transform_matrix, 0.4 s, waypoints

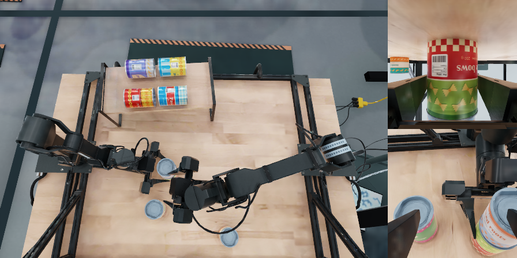R -117 90 169, 10 80 -60, 99 -11 2, 79. L -49 107 47, -13 -91 -38, 99 -14 0, 63. Camera -173 21 899, 33 -1 -95, 1 -100 1
right matrix: 0.052 0.993 0.104 -0.117 0.594 -0.114 0.796 0.090 0.803 0.020 -0.596 0.169; gripper: 0.079
left matrix: 0.049 0.991 -0.128 -0.049 0.381 -0.137 -0.914 0.107 -0.923 -0.004 -0.384 0.047; gripper: 0.063

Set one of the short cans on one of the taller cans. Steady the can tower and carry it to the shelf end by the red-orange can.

right matrix: 0.021 0.997 0.070 -0.165 0.450 -0.072 0.890 0.098 0.893 0.013 -0.450 0.139; gripper: 0.080
left gripper: 0.039
